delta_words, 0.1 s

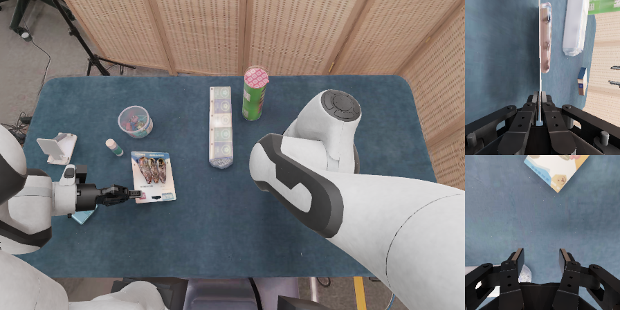R 120 705 253, -16 99 3, -7 2 -100, 46. L -299 798 197, 84 51 18, 49 -86 12, 3. Camera 862, -1 93 38, 100 1 0

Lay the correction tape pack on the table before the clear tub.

R right 30 down 17 away 7 tipnear 3 cw 15 tipright 4 open 1 L left 4 down 3 away 7 tipaway 1 ccw 1 close 3
